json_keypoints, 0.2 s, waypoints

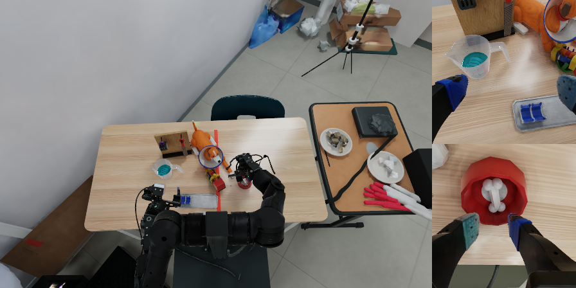R 296 -144 44, -15 -10 -98, 19 -98 7, 28. L 223 216 202, 86 -18 -47, -21 -98 0, 88. Camera -122 -6 1276, 46 1 -89, -2 -100 -1
{"right": {"points": [313.4, -132.8, 161.9, 291.5, -121.0, 42.1, 300.4, -167.8, 45.4]}, "left": {"points": [120.0, 238.1, 258.4, 212.2, 163.5, 201.6, 234.6, 269.0, 201.7]}}

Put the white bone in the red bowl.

{"right": {"points": [318.0, -129.9, 183.0, 297.6, -118.7, 62.9, 306.2, -164.6, 66.3]}, "left": {"points": [120.0, 238.0, 258.4, 212.2, 163.3, 201.5, 234.6, 269.0, 201.7]}}
